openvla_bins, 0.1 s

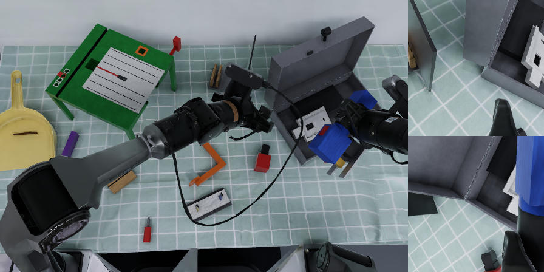R 307 -30 699, -16 -19 97, 73 63 25, 38. L 119 -63 734, 57 -17 81, 76 49 -43, 52. Camera 847, 3 -37 -93

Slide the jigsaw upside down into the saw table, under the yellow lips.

111 128 138 117 108 142 0 112 130 121 114 133 114 133
